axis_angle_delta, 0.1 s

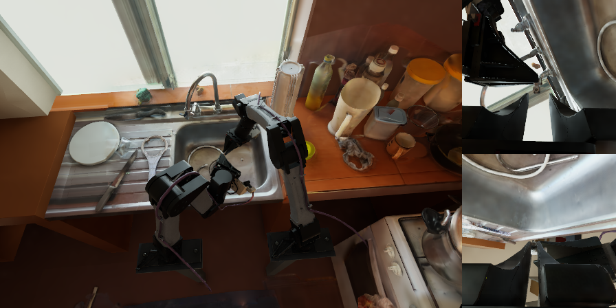R 370 7 227, -17 41 -90, -80 -59 -11, 9. L 333 30 230, 90 -30 -32, -18 43 -89, 29. Camera -162 12 1085, 52 -2 -86, -8 -100 -2

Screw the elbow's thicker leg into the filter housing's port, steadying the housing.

right gripper: 0.0
left position: 0.4 -0.8 -0.3; rotation: -0.62 -0.71 0.34 0.3; gripper: 2.9
